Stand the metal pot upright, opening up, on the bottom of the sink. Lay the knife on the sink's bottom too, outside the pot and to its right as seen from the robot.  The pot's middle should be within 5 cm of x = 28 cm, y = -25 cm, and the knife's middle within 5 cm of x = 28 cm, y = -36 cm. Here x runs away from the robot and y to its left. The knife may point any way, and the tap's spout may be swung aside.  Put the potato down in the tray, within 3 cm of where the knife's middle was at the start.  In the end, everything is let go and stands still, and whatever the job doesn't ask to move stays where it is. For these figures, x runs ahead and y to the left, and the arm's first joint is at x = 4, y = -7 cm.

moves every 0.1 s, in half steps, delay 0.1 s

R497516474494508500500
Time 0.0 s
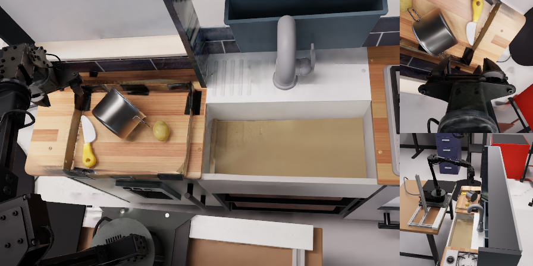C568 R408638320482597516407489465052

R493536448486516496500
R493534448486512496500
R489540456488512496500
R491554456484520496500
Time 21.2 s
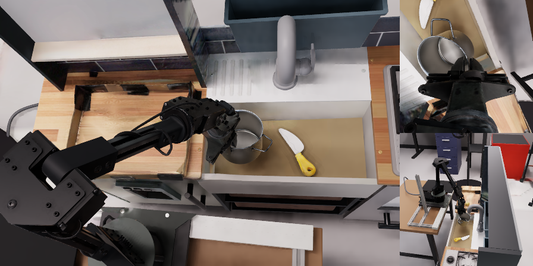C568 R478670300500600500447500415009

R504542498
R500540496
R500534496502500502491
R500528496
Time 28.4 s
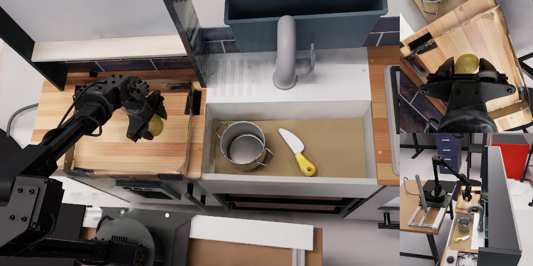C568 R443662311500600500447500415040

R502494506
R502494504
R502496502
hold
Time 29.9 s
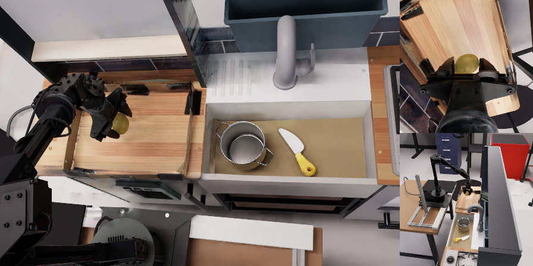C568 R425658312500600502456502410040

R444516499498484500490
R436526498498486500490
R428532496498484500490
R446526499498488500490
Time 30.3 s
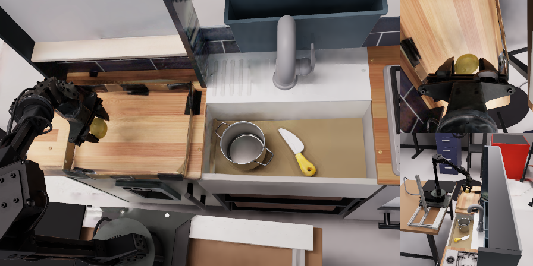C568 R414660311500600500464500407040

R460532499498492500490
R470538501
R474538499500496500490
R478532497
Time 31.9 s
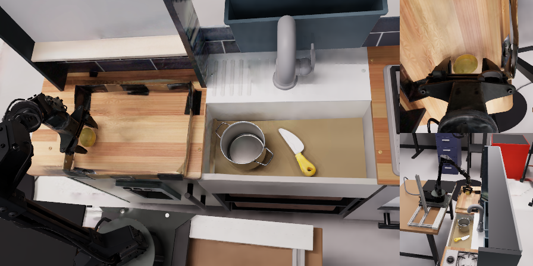C568 R403672312500600500469500405050

R498506500
R500504498
hold
hold
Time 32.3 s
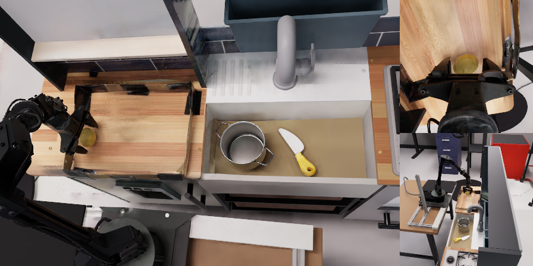C568 R403673312500600500469500405051

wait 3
R502478498
R502452500
R502426502
R500404510
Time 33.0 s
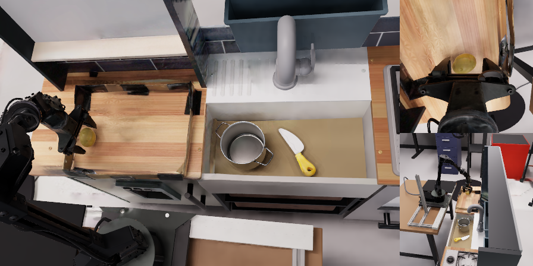C568 R403669311500600499470499405051

R500398508
R502396506
R502434506
R502474506
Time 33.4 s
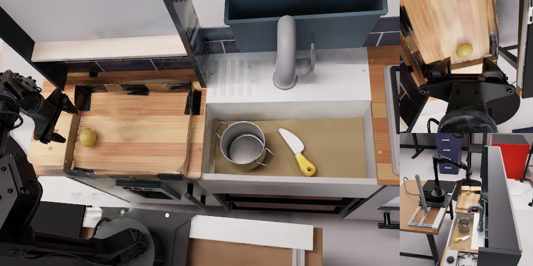C568 R402651311499600500470499404051

R504490502
R504494500
R506494502
R504494502
R502494502
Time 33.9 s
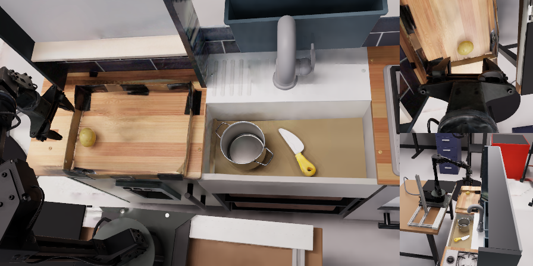C568 R402650312499600500471500404051

R502496500
hold
hold
hold
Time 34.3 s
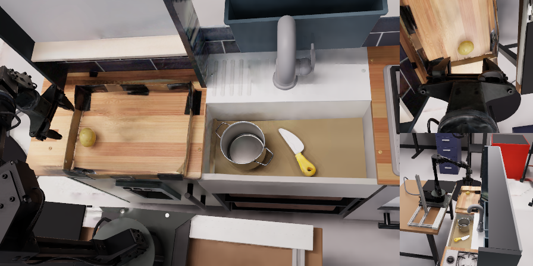C568 R402649312499600501470500405051

hold
hold
hold
hold
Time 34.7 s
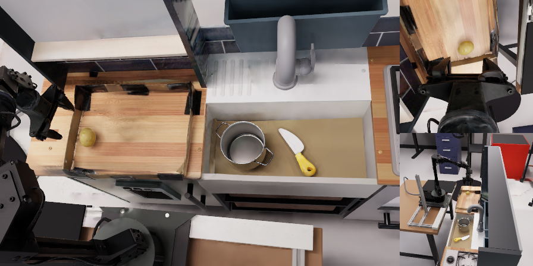C568 R402649312499600501470500405051

hold
hold
hold
hold
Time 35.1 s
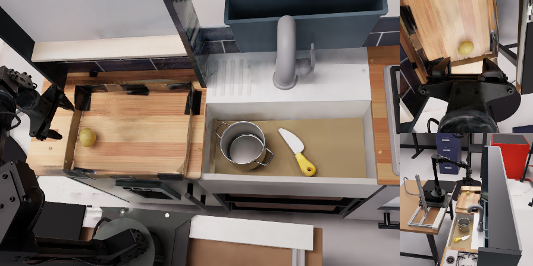C568 R402649312499600501470500405051

hold
hold
hold
hold
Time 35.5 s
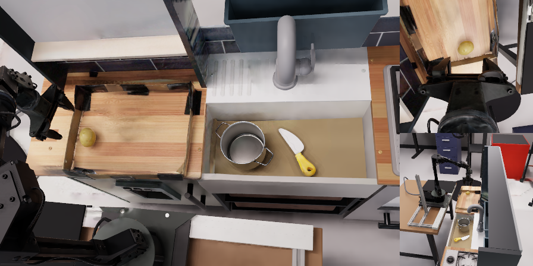C568 R402649312499600501470500405051

done
